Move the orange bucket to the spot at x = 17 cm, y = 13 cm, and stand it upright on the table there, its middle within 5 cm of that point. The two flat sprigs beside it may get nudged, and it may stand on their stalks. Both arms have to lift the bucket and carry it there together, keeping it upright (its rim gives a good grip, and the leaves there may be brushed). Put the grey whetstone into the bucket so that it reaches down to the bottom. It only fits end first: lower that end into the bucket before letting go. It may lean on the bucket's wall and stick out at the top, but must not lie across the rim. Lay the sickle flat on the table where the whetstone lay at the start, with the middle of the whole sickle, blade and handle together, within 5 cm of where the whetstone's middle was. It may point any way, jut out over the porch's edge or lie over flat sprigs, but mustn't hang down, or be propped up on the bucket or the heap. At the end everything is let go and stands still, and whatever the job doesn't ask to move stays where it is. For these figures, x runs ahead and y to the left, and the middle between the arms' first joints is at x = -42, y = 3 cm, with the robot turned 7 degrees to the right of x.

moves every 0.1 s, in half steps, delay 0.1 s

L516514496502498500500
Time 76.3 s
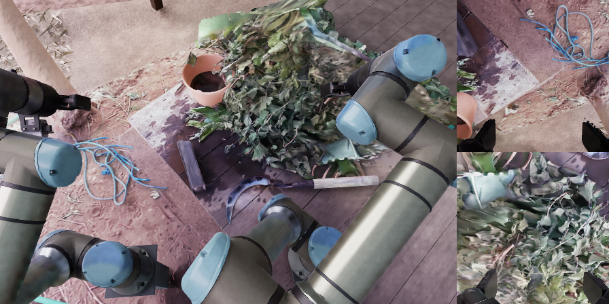C562 R573655372497588548400499495088 L391651362497587550400500495087

L529530491
L560560483504494501500
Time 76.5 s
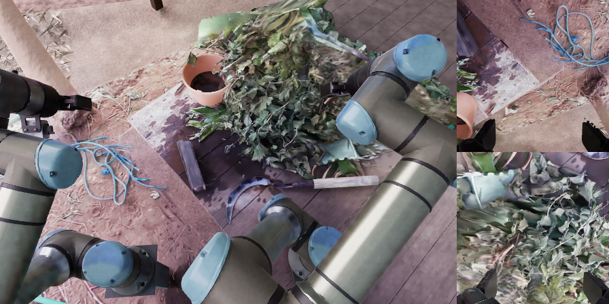C562 R573655372497588548400499495088 L392653362497587550400500495087

L577580479507492502500
L597596474509488502500
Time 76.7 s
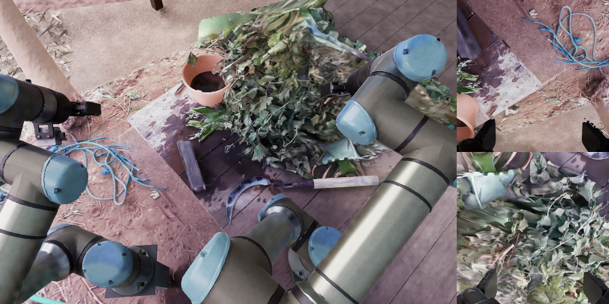C562 R573655372497588548400499495088 L398658360496586551400499493087

L596598472511488502500
L598600472508488500500
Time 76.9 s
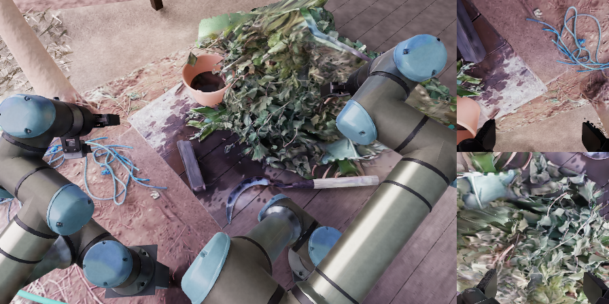C562 R573655372497588548400499495088 L406667358493584553401499489087

L600602471511490502500
L600602471509490502500
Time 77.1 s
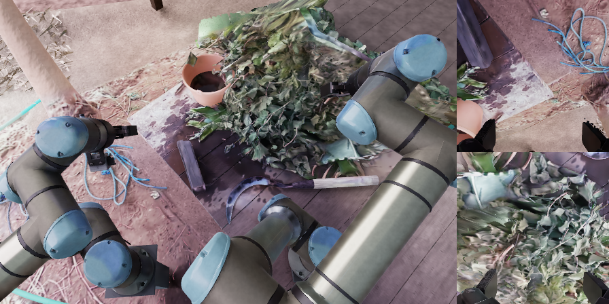C562 R573655372497588548400499495088 L415676355491583555401499486087

L600600471511490502500
L598600472508490500500
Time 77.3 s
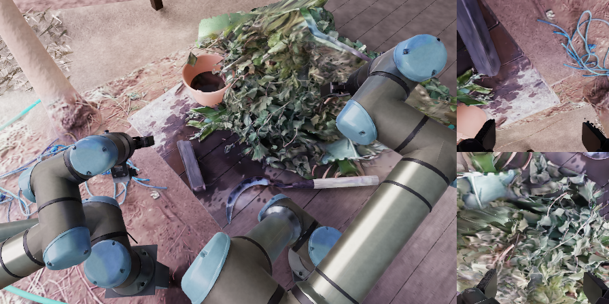C562 R573655372497588548400499495088 L424686353489581557402499483087

L598602472508490500500
L600604471509488502500
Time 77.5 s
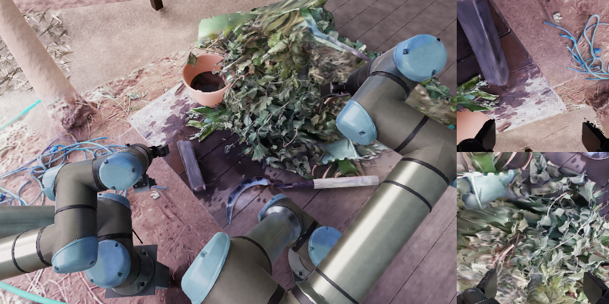C562 R573655372497588548400499495088 L433694350487580559402499479087

L600602471509488502500
L600602471509488502500
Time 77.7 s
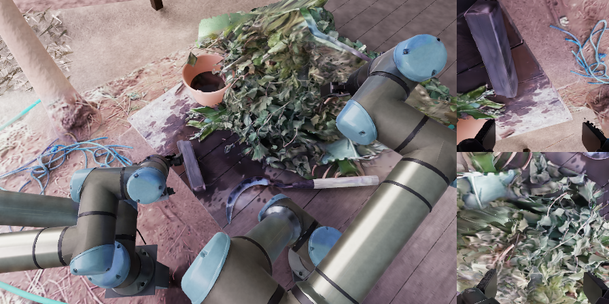C562 R573655372497588548400499495088 L442704348484578561403500476087

L600602471509490502500
L589592476509490502500
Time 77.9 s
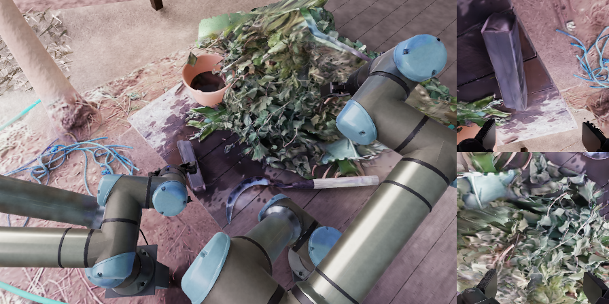C562 R573655372497588548400499495088 L451713345482576562404500472087

L579580479509492502500
L550554486504494501500
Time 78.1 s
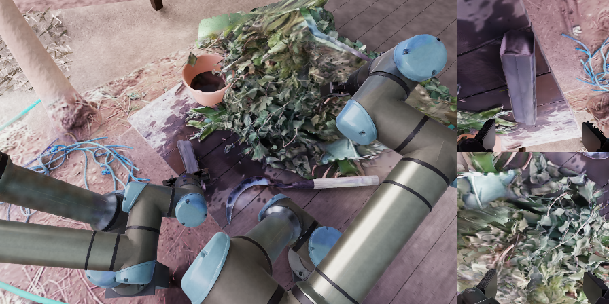C562 R573655372497588548400499495088 L460721343480574564405500469087

L533534490
L512512497
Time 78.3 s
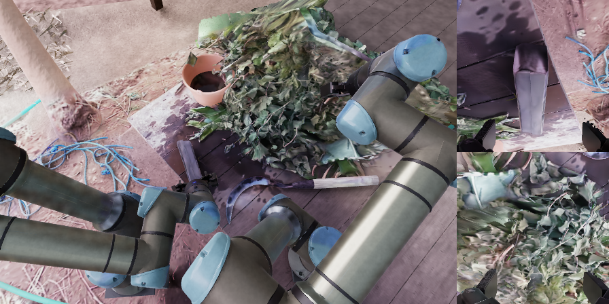C562 R573655372497588548400499495088 L464726342478573564405500468087

L504506499
hold
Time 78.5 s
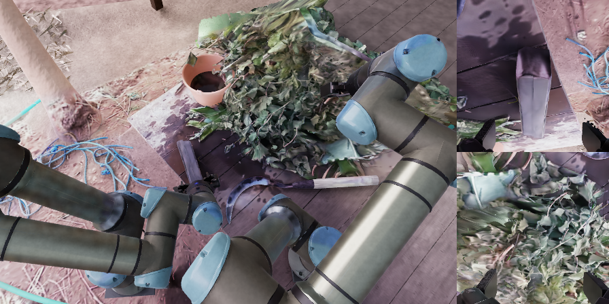C562 R573655372497588548400499495088 L465727341478573564405500468087

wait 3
L497516513
L492532527
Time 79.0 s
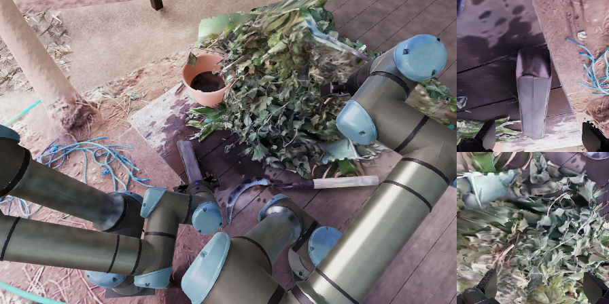C562 R573655372497588548400499495088 L465727341478574564405500468087

L483558549502498501500
L480570561
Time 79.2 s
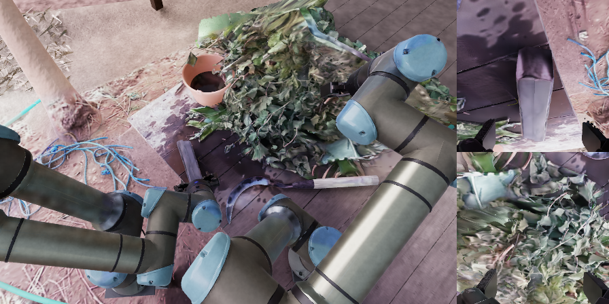C562 R573655372497588548400499495088 L464731344478574564405500468087

L477582567
L477580567
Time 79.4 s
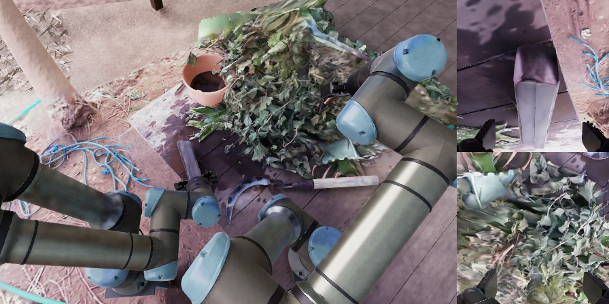C562 R573655372497588548400499495088 L463737350478573565406500467087

L479568559
L481556550
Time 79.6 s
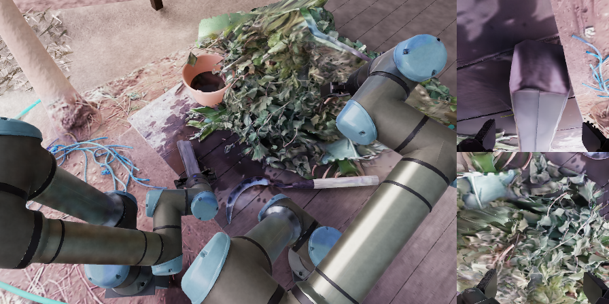C562 R573655372497588548400499495088 L461745356478573565406500467087

L489532530
L494520516
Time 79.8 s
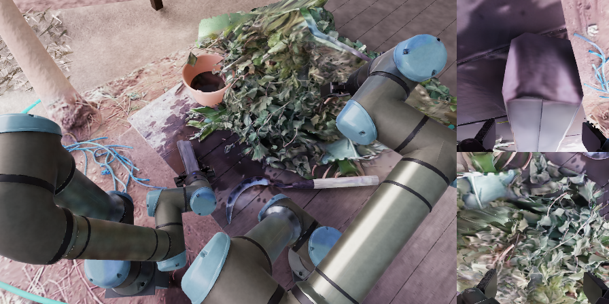C562 R573655372497588548400499495088 L459749360478573565406500467087

L499502502500500500460
L500500498500500500460
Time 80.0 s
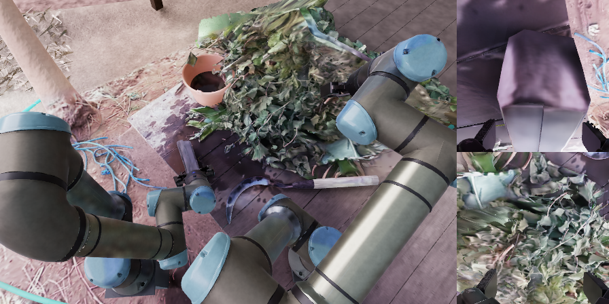C562 R573655372497588548400499495088 L459751361477573565406500467087

L499494496500500500460
L501496498500500500460
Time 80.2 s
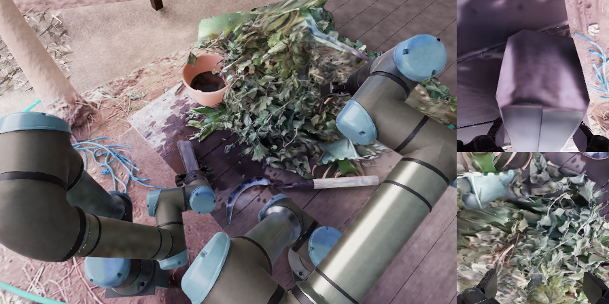C562 R573655372497588548400499495088 L459750361477573565406500467065

L500496498500500500460
L500498500500500500460
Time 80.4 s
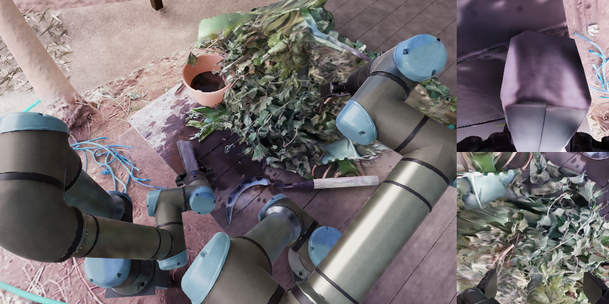C562 R573655372497588548400499495088 L459750360477573564406500467049

L502498500500500500460
L502498501500500500460
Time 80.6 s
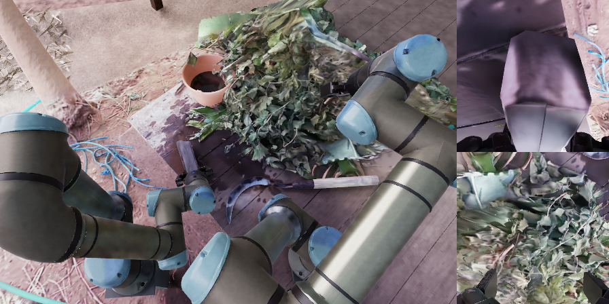C562 R573655372497588548400499495088 L459750360477573564406500467049

hold
hold
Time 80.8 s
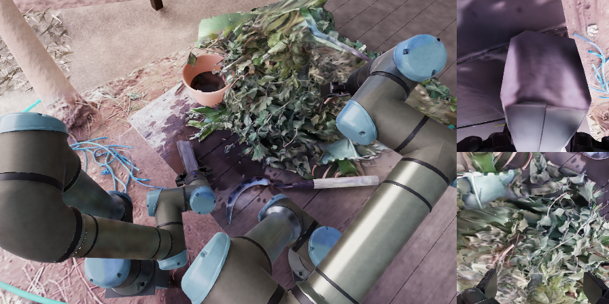C562 R573655372497588548400499495088 L459750360477573564406500467049

L500480502
L500460502
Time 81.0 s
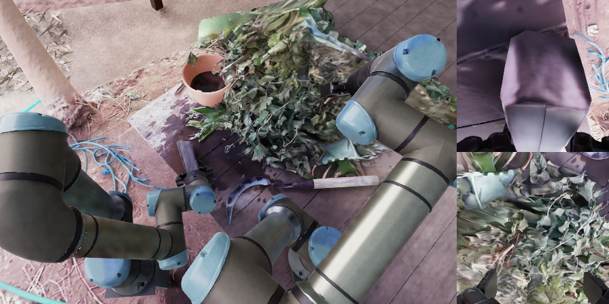C562 R573655372497588548400499495088 L459750360477573564406500467049

L500432502
L500420500
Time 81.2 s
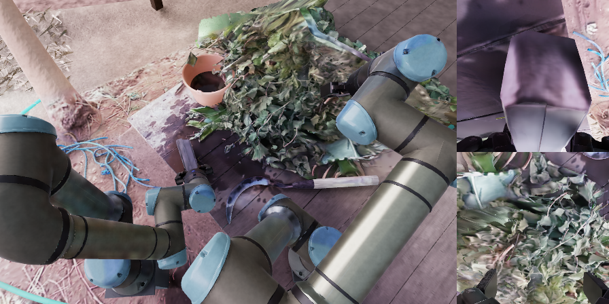C562 R573655372497588548400499495088 L459746360477573564406500467049

L500434500
L500456500
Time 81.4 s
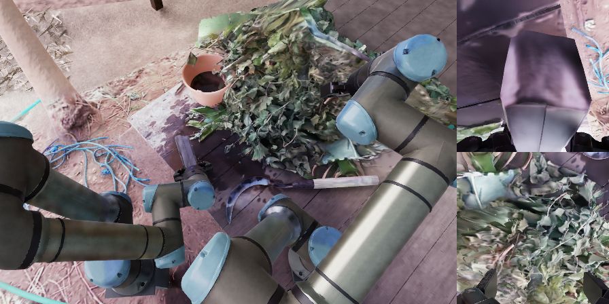C562 R573655372497588548400499495088 L459738360477573564406500467049

L502484500
L502492501
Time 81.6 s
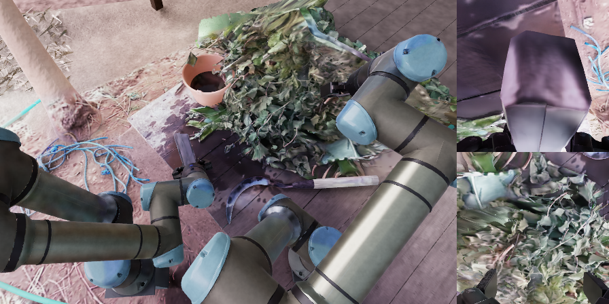C562 R573655372497588548400499495088 L459735360477573564406500467049

hold
hold
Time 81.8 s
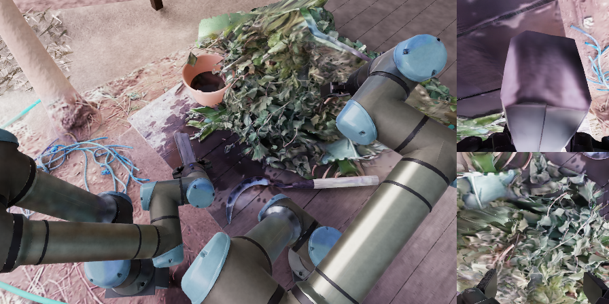C562 R573655372497588548400499495088 L459735360477573564406500467049

hold
hold
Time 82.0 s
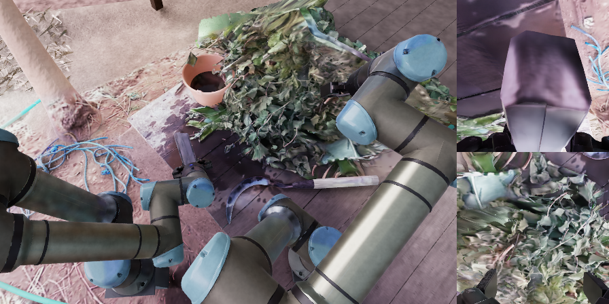C562 R573655372497588548400499495088 L459735360477573564406500467049

L503482512496502501490
L503464522492506502490
L507428546484512504490
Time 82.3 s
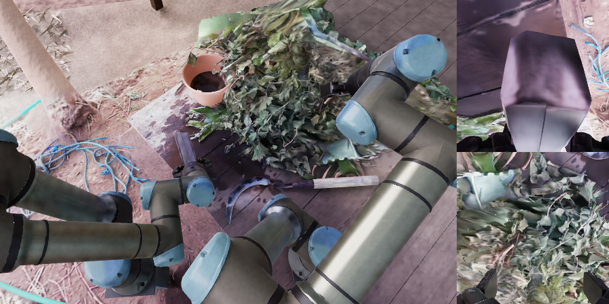C562 R573655372497588548400499495088 L459733361478574564405499467049

L506408560478518503490
L510386576472522505490
